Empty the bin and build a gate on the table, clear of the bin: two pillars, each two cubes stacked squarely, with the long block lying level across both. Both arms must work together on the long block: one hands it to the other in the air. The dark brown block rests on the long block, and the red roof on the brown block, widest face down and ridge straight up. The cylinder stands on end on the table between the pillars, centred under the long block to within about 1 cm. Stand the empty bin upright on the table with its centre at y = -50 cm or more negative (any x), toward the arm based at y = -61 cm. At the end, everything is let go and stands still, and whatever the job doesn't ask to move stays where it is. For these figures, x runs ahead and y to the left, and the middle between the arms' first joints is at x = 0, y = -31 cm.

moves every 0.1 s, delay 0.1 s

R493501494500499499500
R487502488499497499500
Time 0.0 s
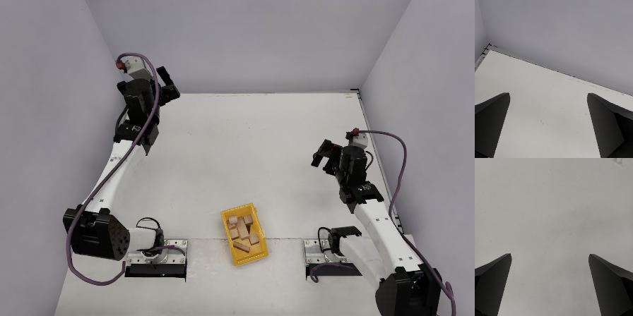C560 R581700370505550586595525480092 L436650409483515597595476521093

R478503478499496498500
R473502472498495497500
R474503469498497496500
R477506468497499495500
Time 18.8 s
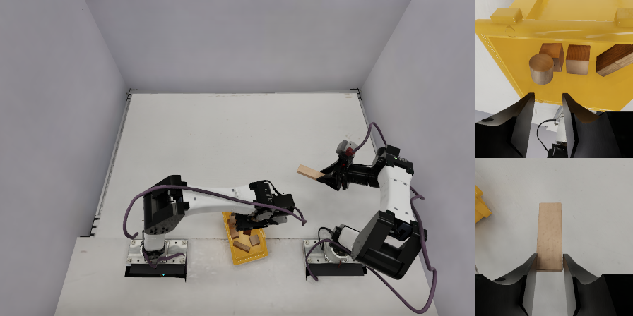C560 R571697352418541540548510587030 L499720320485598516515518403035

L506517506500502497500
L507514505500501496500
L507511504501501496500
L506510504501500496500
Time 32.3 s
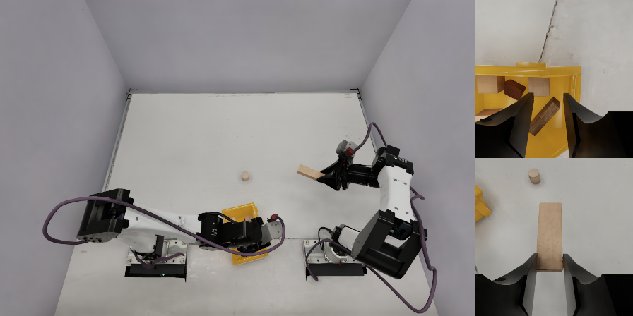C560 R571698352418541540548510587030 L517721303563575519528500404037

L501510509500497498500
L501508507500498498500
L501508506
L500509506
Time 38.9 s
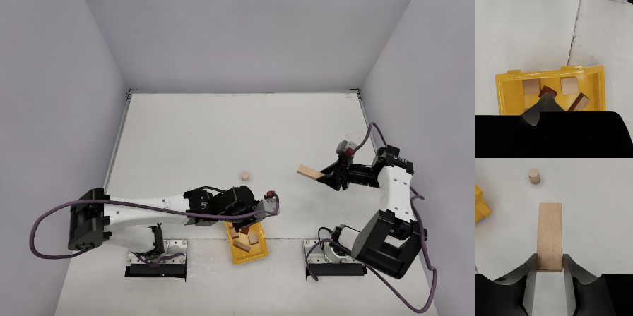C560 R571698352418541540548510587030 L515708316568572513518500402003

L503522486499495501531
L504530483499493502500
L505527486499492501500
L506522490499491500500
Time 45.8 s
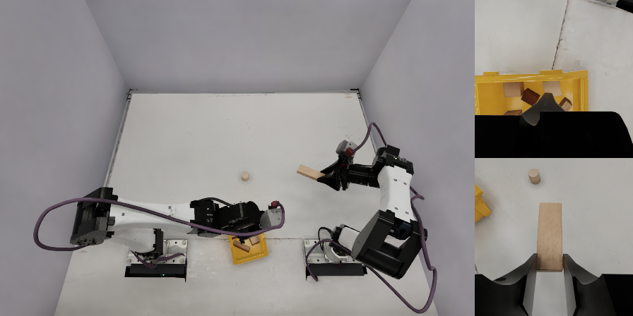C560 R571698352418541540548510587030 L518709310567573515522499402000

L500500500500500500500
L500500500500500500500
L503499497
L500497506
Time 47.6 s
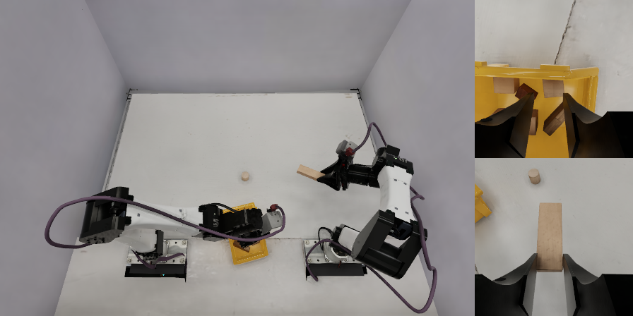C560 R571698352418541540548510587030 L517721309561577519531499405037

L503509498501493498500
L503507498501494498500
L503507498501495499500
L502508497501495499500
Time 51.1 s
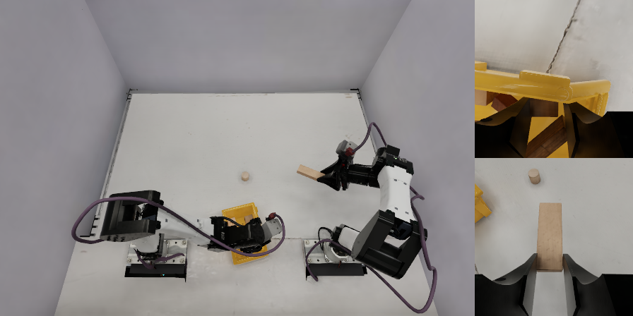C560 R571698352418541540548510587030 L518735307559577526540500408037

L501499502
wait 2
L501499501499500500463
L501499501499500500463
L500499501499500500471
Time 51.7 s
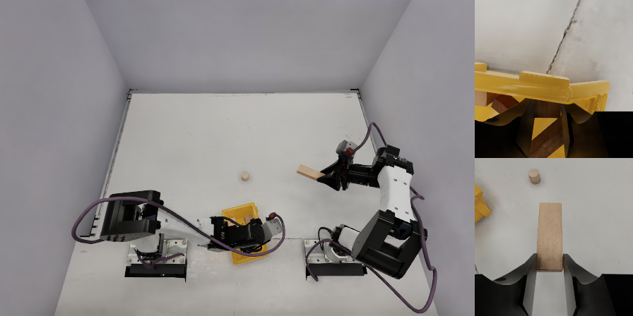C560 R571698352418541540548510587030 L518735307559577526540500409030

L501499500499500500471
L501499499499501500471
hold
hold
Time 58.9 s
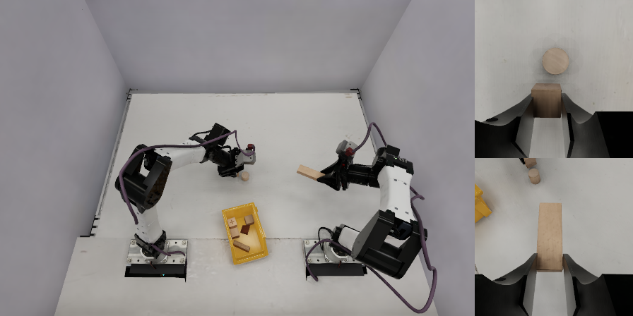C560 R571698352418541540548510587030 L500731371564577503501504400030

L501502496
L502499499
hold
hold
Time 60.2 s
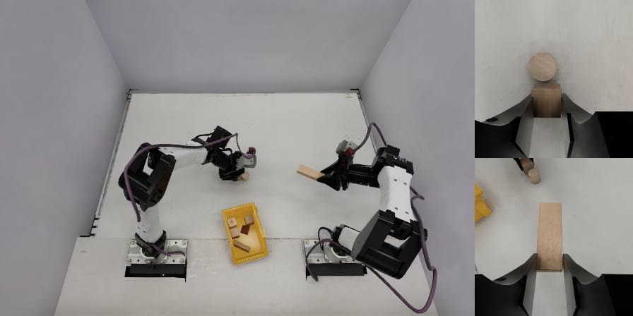C560 R571698352418541540548510587030 L502734368565576498497500400030

L500503505502498503490
L500504505502498503490
L500506505502498503490
L500506504502498503490
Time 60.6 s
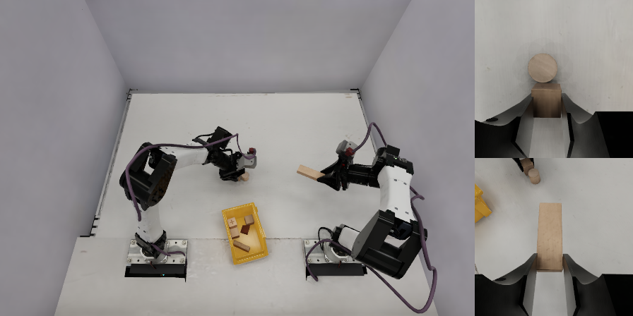C560 R571698352418541540548510587030 L502734368564576498497500400030

L499504504502498503490
L499503503502498503490
L499503502501498503490
L498503502501498503490
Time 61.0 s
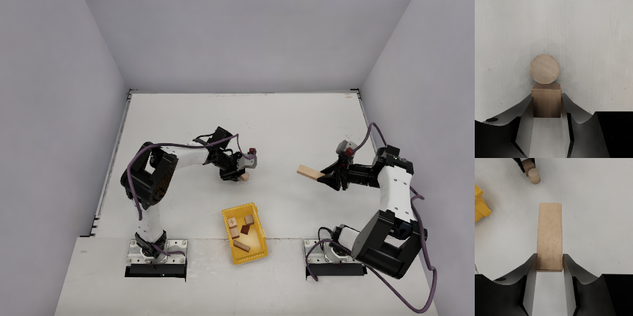C560 R571698352418541540548510587030 L502735369565576498497500400030

L498503502501498503490
L498503502501498503490
L499502501
hold
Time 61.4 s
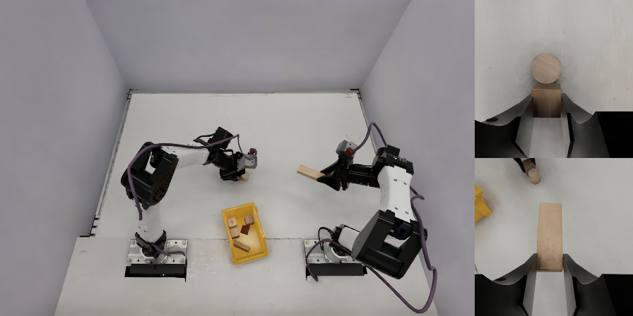C560 R571698352418541540548510587030 L502736369563578500498501400030

hold
hold
hold
L500500500500501500521
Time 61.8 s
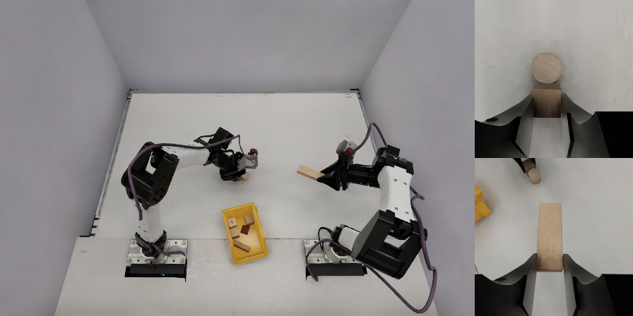C560 R571698352418541540548510587030 L501736369562578501499502400030

L500499500500501500521
L500499500500501499520
hold
hold
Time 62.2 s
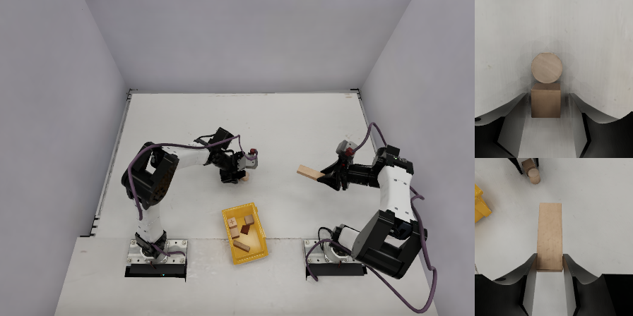C560 R571698352418541540548510587030 L501736369562578501499501400050

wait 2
L501496500
L501493500
L501486499
L501478499
L502466497500500499500
L503455495
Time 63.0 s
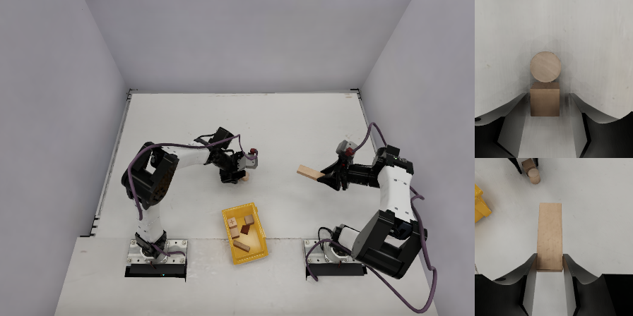C560 R571698352418541540548510587030 L501735369561579500499500400050

L505447481503495498488
L508445466504491498488
L509454454503488498491
L506467451502486499500
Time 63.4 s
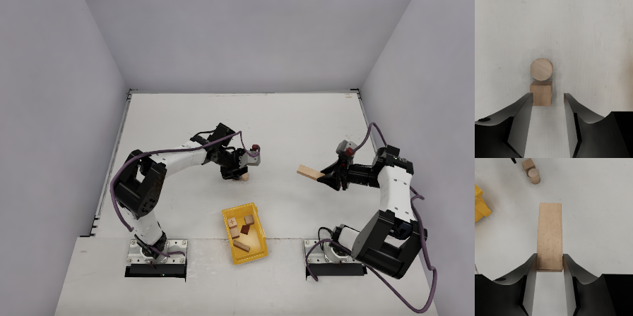C560 R571698352418541540548510587030 L504722364564577503500504400039

L503478458501483500500
L503485463502481500500
L505484465503480499500
L506483465504479498500
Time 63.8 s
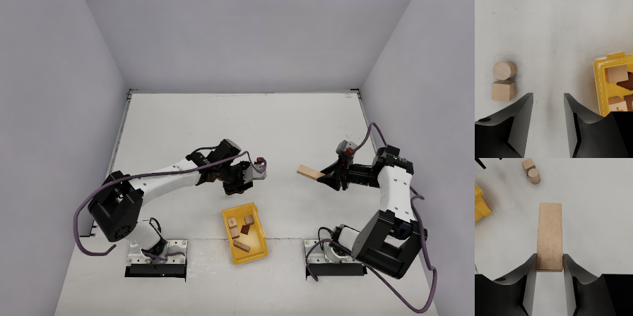C560 R571698352418541540548510587030 L506716347563577509508505400039

L504485480504482498500
L504487481505481497500
L504490479505480497500
L505492470505479497500
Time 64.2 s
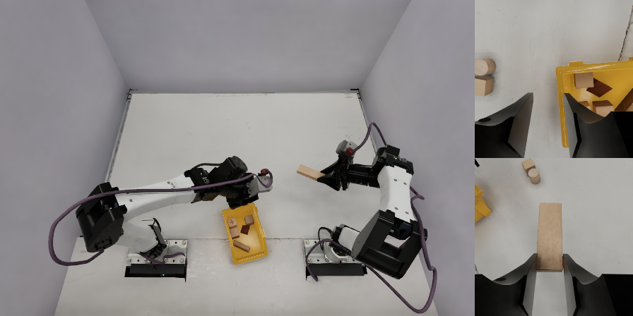C560 R571698352418541540548510587030 L509712336562577517519507402039

L508492464506480496500
L508494468506478495500
L505498476506477495500
L504508490505479495500
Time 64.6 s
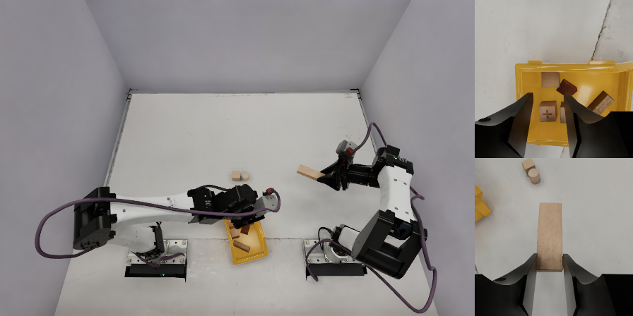C560 R571698352418541540548510587030 L512713321559577525527510404039

L504517502505481495500
L503516511504484495500
L504517515504488496500
L506512516504491495500
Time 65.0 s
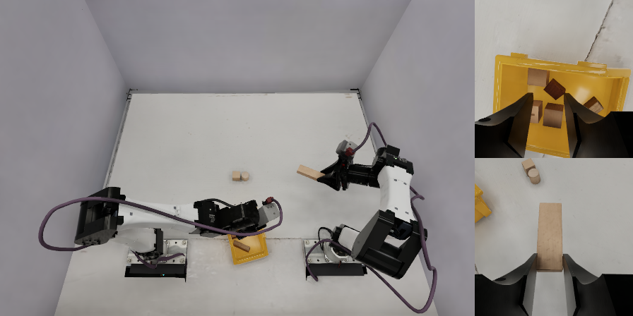C560 R571698352418541540548510587030 L512718318556576533538512408039

L508510516504493494500
L506511515504494495500
L504509516504494496500
L504504515504494496500
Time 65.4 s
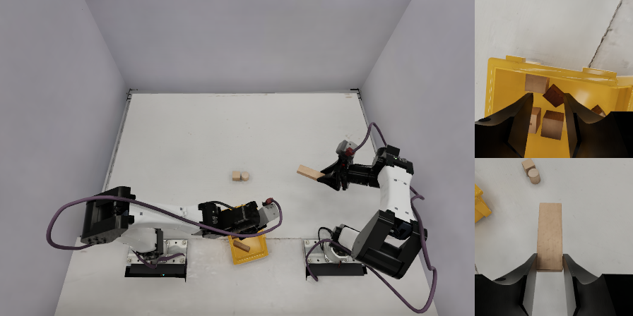C560 R571698352418541540548510587030 L513723319556576534540511409039

L504502514504495496500
L503503513504495496500
L502505513504496497500
L502507513503496498500
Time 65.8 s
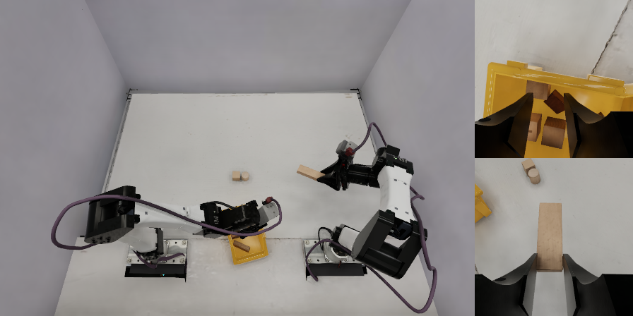C560 R571698352418541540548510587030 L514725320557575535541511410039

L502504512503496498500
L502501511503497498500
L501499508503497497500
L500498508503497498500
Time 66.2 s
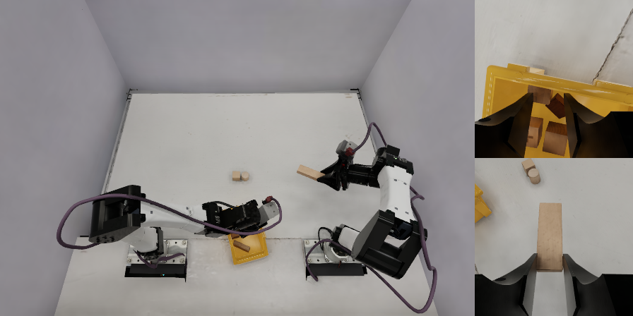C560 R571698352418541540548510587030 L514727322556575536543511410039

L500499507503497498500
L500498507503497498500
L500498507503498498500
L499498507503498499500
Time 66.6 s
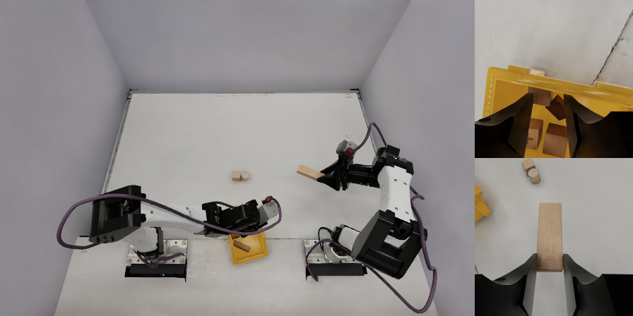C560 R571698352418541540548510587030 L515727322557574536543511410039

L499498505502498499500
L500498503
L500498501
hold
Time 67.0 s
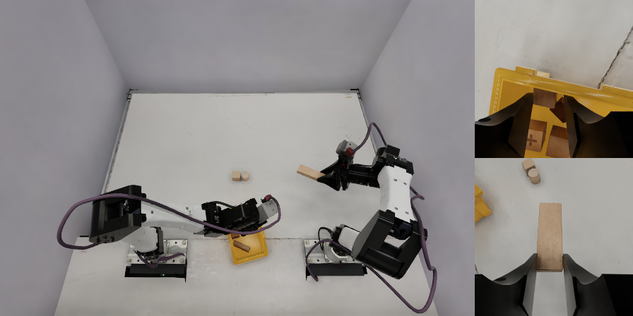C560 R571698352418541540548510587030 L514727324557572539545513411039

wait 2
L501500500500502501500
L501500501500504501500
L502501501500506502500
L503503501500508502500
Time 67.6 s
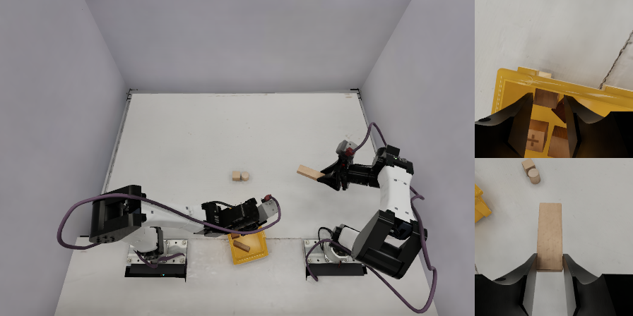C560 R571698352418541540548510587030 L514727324557572540544514411039

L504504498499507501500
L505506497498506500500
L504510496498505500500
L503514496498504501500
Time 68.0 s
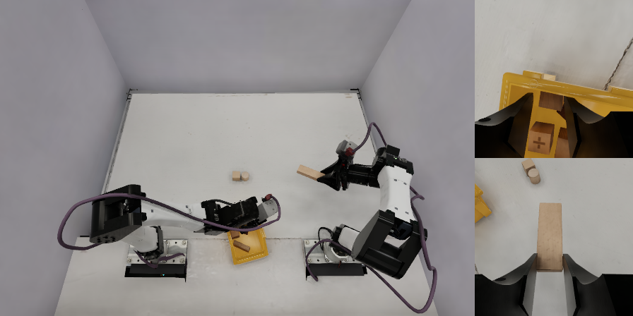C560 R571698352418541540548510587030 L514727326558572539541515410039

L501518496498503501500
L502519497498503501500
L502515497497503501500
L502512497497503501500
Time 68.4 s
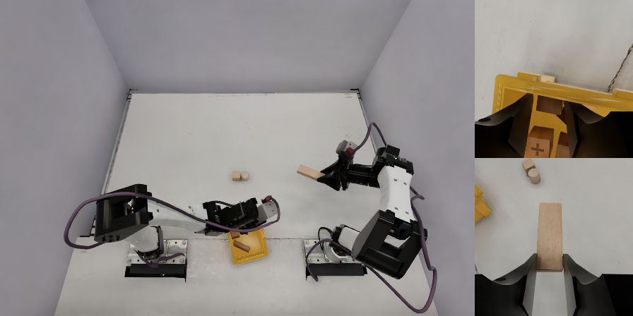C560 R571698352418541540548510587030 L514731326557572538540516410039

L503509497498503500500
L503507497498502499500
L502507496498502500500
L502506494496504500500
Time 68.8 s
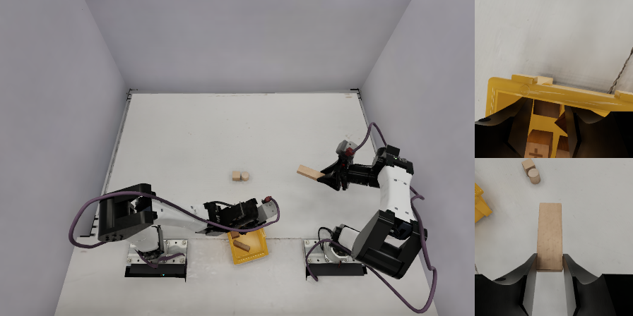C560 R571698352418541540548510587030 L514732326558572538540515410039

L503506493494505499500
L503506490491508498500
L504506486489510498500
L505505485489511497500
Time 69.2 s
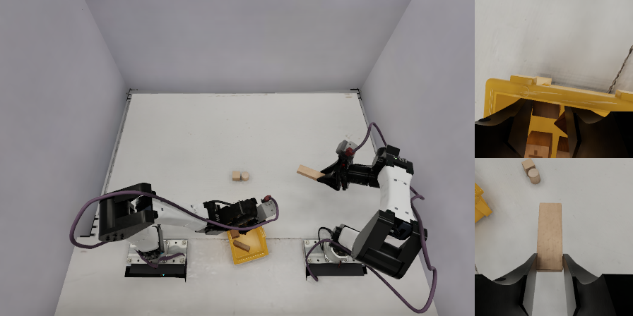C560 R571698352418541540548510587030 L515733326559573534539512408039

L505503484490511497500
L505503485491510497500
L505501487493508498500
L504501489494507498500
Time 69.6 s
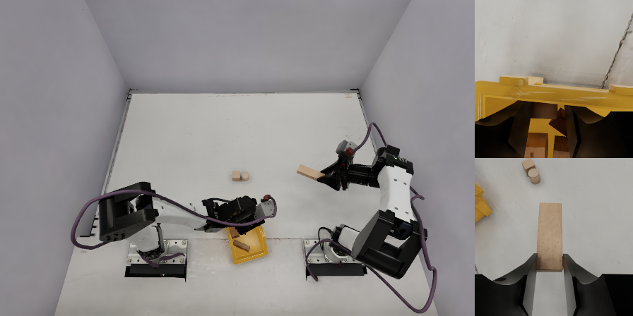C560 R571698352418541540548510587030 L515734324562574526533505406039

L504500491496505498500
L503500492496505499500
L503500492497504499500
L503500494497503499500
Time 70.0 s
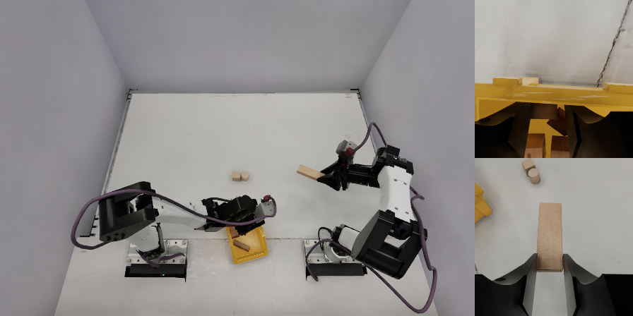C560 R571698352418541540548510587030 L515734323563574522531502405039

L502500496
L501500498
hold
hold
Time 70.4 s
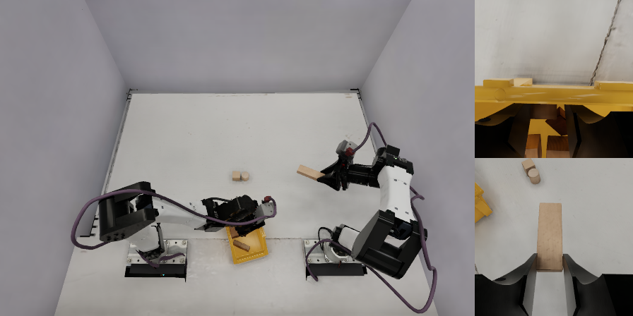C560 R571698352418541540548510587030 L516734321565574519528500404039

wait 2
L501499501
L502499502
L503498503
L504498503
L504498503
L504498502
L504498502
L504498502
L504498502
L502499501
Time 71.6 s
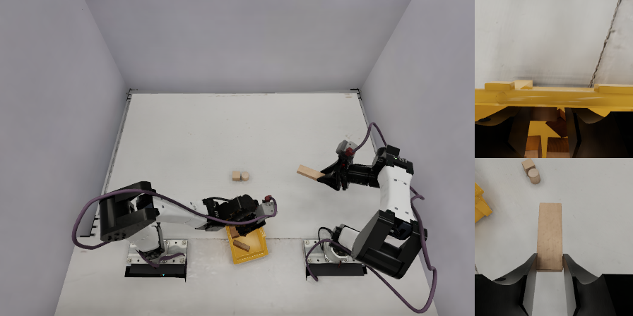C560 R571698352418541540548510587030 L517734322565574519529500404039

hold
hold
hold
L499500501500500501462
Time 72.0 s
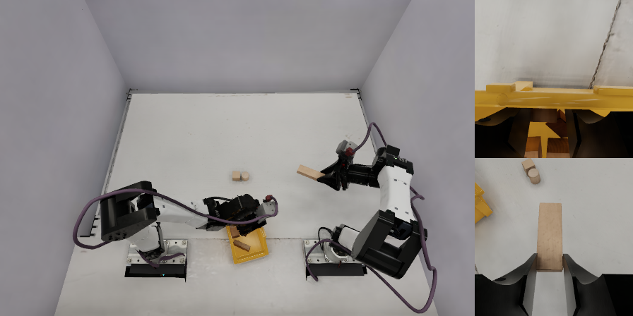C560 R571698352418541540548510587030 L517733322565574519529500404039

L499500501500500501462
L499501500500500501471
L499501500500500500471
L499501500500500500471
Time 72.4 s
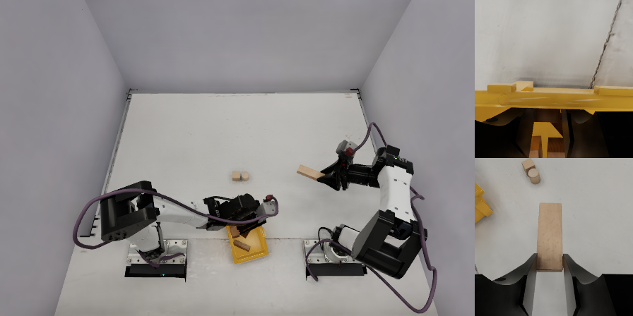C560 R571698352418541540548510587030 L517733322564574519529500404030

L499499500
L499498500
L498495500
L498493499
L498492499
L498491499
L498491500
L500491500
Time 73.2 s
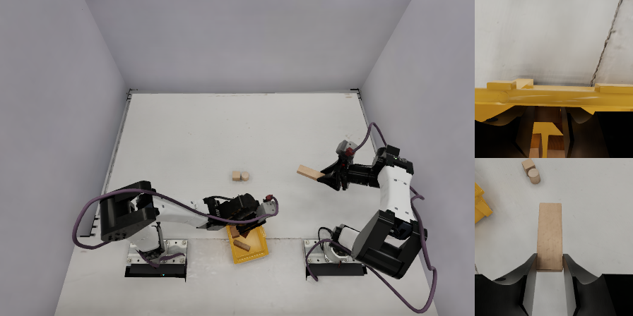C560 R571698352418541540548510587030 L516733322563575519529500404030

L501491500
L501491500
L501491500
L502492500
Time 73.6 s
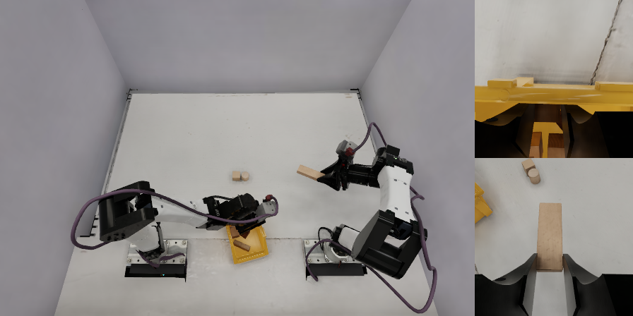C560 R571698352418541540548510587030 L516733322563575519529500404030

L502494500
L501498500
hold
hold
